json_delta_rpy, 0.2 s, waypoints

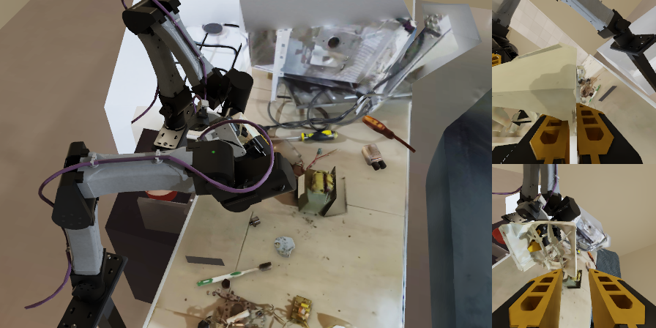R 308 -28 336, -10 93 -35, 72 31 62, 31. L 219 36 207, 4 -100 -9, -62 5 -78, 5. Camera 452 -639 1040, -15 62 -77, 97 25 1

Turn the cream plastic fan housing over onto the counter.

{"right": {"position": {"x": -1.3, "y": 29.0, "z": -14.7}, "rotation": {"roll": -0.5, "pitch": -0.4, "yaw": -0.4}, "grip": 0.32}, "left": {"position": {"x": 0.2, "y": -0.2, "z": 1.0}, "rotation": {"roll": 0.1, "pitch": 0.1, "yaw": 0.2}, "grip": 0.00}}
